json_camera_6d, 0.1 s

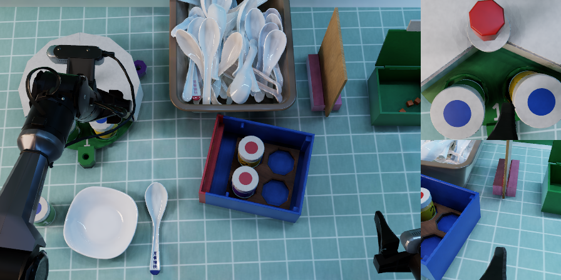R 292 114 854, -17 -66 73, 98 -19 6, 70. L -199 -56 986, 1 3 100, 100 4 -1, 59. Camera 1034, 0 -33 -94
{"right": {"position": [0.292, 0.114, 0.854], "rotation": [-0.097, -0.726, -0.680, 0.980, -0.188, 0.061], "gripper": 0.070}, "left": {"position": [-0.199, -0.056, 0.986], "rotation": [0.044, -0.999, 0.030, 0.999, 0.043, -0.014], "gripper": 0.059}}

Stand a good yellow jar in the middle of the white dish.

{"right": {"position": [0.292, 0.114, 0.854], "rotation": [-0.096, -0.726, -0.681, 0.980, -0.188, 0.062], "gripper": 0.070}, "left": {"position": [-0.198, -0.050, 1.004], "rotation": [0.044, -0.999, 0.032, 0.999, 0.044, -0.013], "gripper": 0.060}}
